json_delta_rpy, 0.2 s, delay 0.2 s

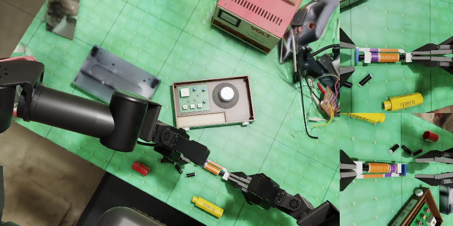R 272 -136 31, 0 71 -70, 100 0 0, 5. L 268 16 54, 0 -50 -86, -100 0 0, 27. Camera 202 35 1059, 14 8 -99, 48 -88 0

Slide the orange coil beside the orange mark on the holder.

{"right": {"grip": 0.00}, "left": {"position": {"x": -0.3, "y": -36.5, "z": 0.5}, "rotation": {"roll": 2.3, "pitch": 0.1, "yaw": -0.1}}}
